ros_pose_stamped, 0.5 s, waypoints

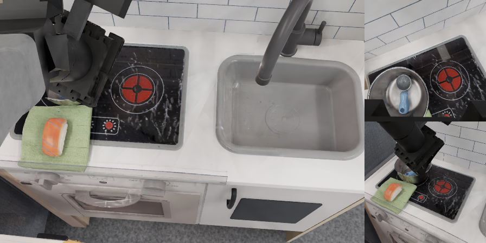R 365 39 140, 52 -10 -85, -36 -92 -11, 40. Camera 84 -128 675, 40 3 -91, 7 -100 0
pose: {position: {x: 0.3650, y: 0.0391, z: 0.1398}, orientation: {x: -0.942, y: 0.194, z: -0.275, w: 0.001}}
gripper: {position: 0.0400}

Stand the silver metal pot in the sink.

pose: {position: {x: 0.3637, y: 0.0327, z: 0.1528}, orientation: {x: -0.935, y: 0.191, z: -0.296, w: 0.025}}
gripper: {position: 0.0404}
